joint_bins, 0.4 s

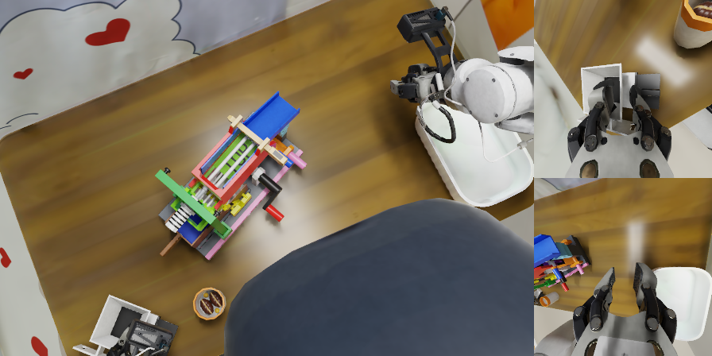R joints 72 -28 -97 -119 41 17 9, 406 -347 180, 52 16 -84, -5 -97 -22, 33. L joints 42 -11 33 -125 64 46 -7, 203 276 41, 66 -21 -72, -65 -65 -40, 25. Camera 179 25 1030, 20 -9 -98, -42 -91 0

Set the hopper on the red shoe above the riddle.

128 128 128 128 128 128 128 70 128 128 128 128 128 127 127 0
